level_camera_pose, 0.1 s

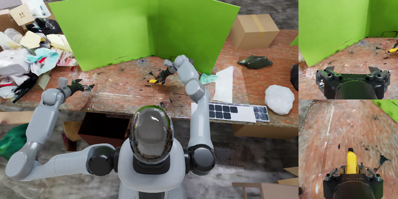R 36 1146 854, -59 81 7, 12 0 99, 32. L -423 957 711, 35 56 75, 91 1 -42, 101. Camera 1913, -1 86 51, 100 1 0
R509787464441581507512500599032 L394739428535556575591501458101

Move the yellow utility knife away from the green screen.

R515786462443581514523500597000
